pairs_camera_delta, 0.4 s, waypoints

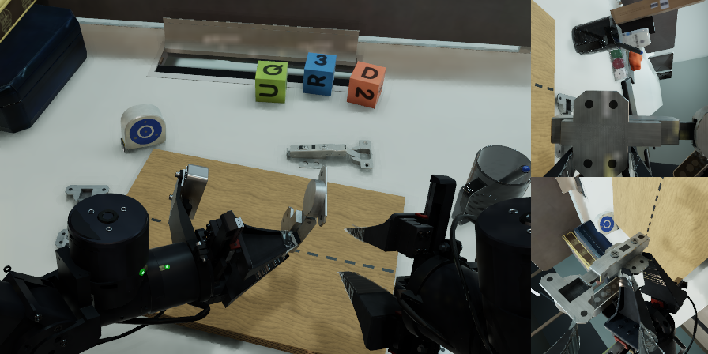R 77 67 483, -50 -22 84, -16 97 16, 36. L 17 72 573, 89 -18 42, 28 -53 -80, 32. Camera 613, 0 -69 -73

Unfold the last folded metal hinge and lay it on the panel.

R: position x=-6 y=-10 z=-3 rotation rx=+24.9 ry=+4.4 rz=+1.6 grip=+1 | L: position x=+3 y=-1 z=-3 rotation rx=-14.3 ry=+4.6 rz=-5.3 grip=-32
